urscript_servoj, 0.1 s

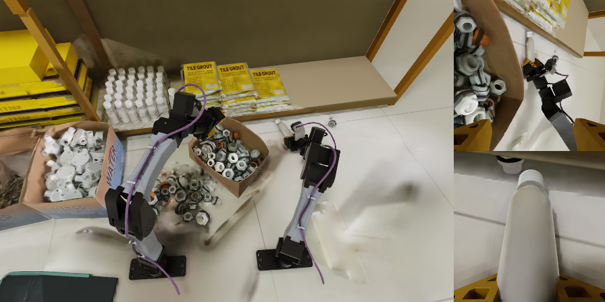R joints -24 135 81 16 -39 -27, 551 -364 13, 82 32 -48, 37 -93 1, 27. L joints -22 98 100 -40 25 -59, 416 -11 300, 49 -65 -58, 18 -57 80, 57. Camera -152 -10 968, 56 -4 -83, -6 -100 0
servoj([-0.4228, 2.3588, 1.4069, 0.2876, -0.6741, -0.4669]) # right
rq_move(180) # right
servoj([-0.3762, 1.7181, 1.7368, -0.7068, 0.4414, -1.0350]) # left
rq_move(98) # left

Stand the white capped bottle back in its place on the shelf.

servoj([-0.4176, 2.3431, 1.4725, 0.1383, -0.6350, -0.4992]) # right
rq_move(255) # right
servoj([-0.3762, 1.7181, 1.7368, -0.7068, 0.4415, -1.0337]) # left
rq_move(95) # left
